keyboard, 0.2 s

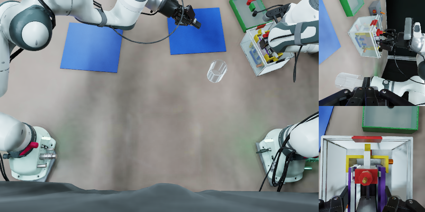R 495 1043 604, -5 99 13, 93 0 36, 61. L 164 945 639, 87 36 -34, 34 -93 -12, 0. Camera 1146, 1 96 29, 100 -1 0

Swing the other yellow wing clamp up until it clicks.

R> s1 z10
